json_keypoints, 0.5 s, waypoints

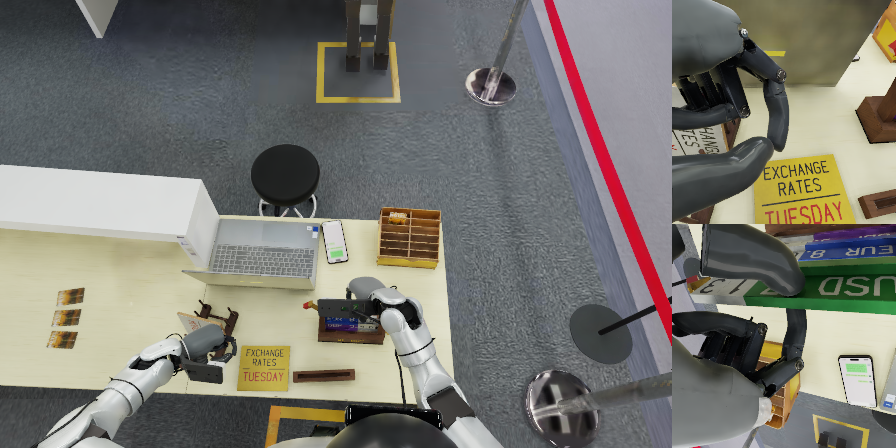R 442 29 231, -15 32 -94, 99 1 -16, 7, tips 64 101 103, 63 113 139, 46 91 76, 21 106 83, 1 113 79. L 293 325 206, -21 -58 -79, -91 42 -6, 0, tips 58 -117 75, 55 -127 120, 32 -104 59, 13 -114 66, -8 -116 61. Camera 71 36 1385, 47 3 -88, 6 -100 0
{"right": {"points": [460.6, -9.3, 343.7, 428.6, 28.5, 233.6, 455.3, 28.8, 229.2], "thumb": [64.1, 100.6, 103.3], "index": [62.7, 113.0, 139.0], "middle": [45.8, 90.6, 75.6], "ring": [20.7, 105.8, 83.2], "little": [1.1, 113.3, 78.8]}, "left": {"points": [318.8, 394.2, 301.0, 284.0, 329.3, 205.7, 302.1, 320.9, 206.9], "thumb": [58.0, -116.9, 74.6], "index": [54.9, -127.4, 120.1], "middle": [31.9, -103.6, 59.1], "ring": [12.9, -113.7, 66.1], "little": [-8.3, -115.6, 61.1]}}

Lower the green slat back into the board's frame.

{"right": {"points": [471.8, -7.0, 338.8, 443.7, 30.0, 227.7, 463.4, 30.0, 224.5], "thumb": [64.1, 100.6, 103.5]}, "left": {"points": [318.9, 394.1, 301.1, 283.9, 329.2, 205.9, 302.0, 320.8, 207.0], "thumb": [58.0, -116.9, 75.0], "index": [54.7, -126.5, 119.6]}}
